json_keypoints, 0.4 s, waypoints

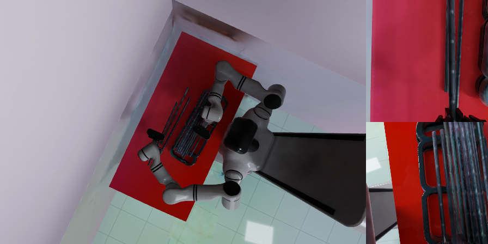R 187 -38 150, -12 3 -99, 98 -16 -12, 18. L 407 231 106, -1 0 -100, -100 -2 1, 11. Camera 302 68 1326, 2 -4 -100, -91 -42 0
{"right": {"points": [201.5, -42.3, 269.0, 168.6, -35.2, 152.3, 206.0, -41.1, 147.6]}, "left": {"points": [407.5, 230.6, 225.7, 391.4, 230.9, 105.8, 422.4, 231.4, 105.7]}}

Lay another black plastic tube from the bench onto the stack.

{"right": {"points": [229.8, -139.5, 280.7, 199.5, -124.8, 163.2, 241.5, -145.2, 159.2]}, "left": {"points": [349.5, 199.3, 248.8, 333.9, 200.1, 129.4, 353.8, 199.7, 128.5]}}
